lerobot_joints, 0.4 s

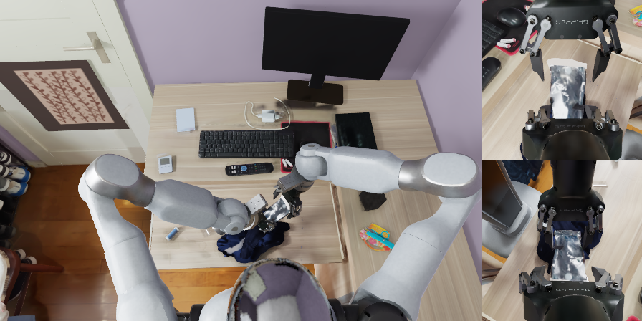R joints -141 -54 81 103 37 -17 -50, 385 -99 159, -13 24 -96, 88 47 0, 82. L joints -31 -64 103 -117 -107 15 -25, 367 -64 127, 25 -47 -85, -88 -47 0, 61. Camera -9 42 1314, 46 0 -89, -4 -100 -1
{"right_j1.pos": -141.3, "right_j2.pos": -54.4, "right_j3.pos": 81.1, "right_j4.pos": 102.7, "right_j5.pos": 36.8, "right_j6.pos": -16.6, "right_j7.pos": -50.1, "right_grip.pos": 80, "left_j1.pos": -31.1, "left_j2.pos": -64.0, "left_j3.pos": 102.7, "left_j4.pos": -116.6, "left_j5.pos": -107.0, "left_j6.pos": 15.1, "left_j7.pos": -25.4, "left_grip.pos": 60}

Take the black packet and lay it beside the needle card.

{"right_j1.pos": -142.5, "right_j2.pos": -55.0, "right_j3.pos": 80.9, "right_j4.pos": 102.4, "right_j5.pos": 36.6, "right_j6.pos": -16.9, "right_j7.pos": -49.1, "right_grip.pos": 81, "left_j1.pos": -31.1, "left_j2.pos": -64.0, "left_j3.pos": 102.7, "left_j4.pos": -116.6, "left_j5.pos": -107.0, "left_j6.pos": 15.1, "left_j7.pos": -25.4, "left_grip.pos": 53}
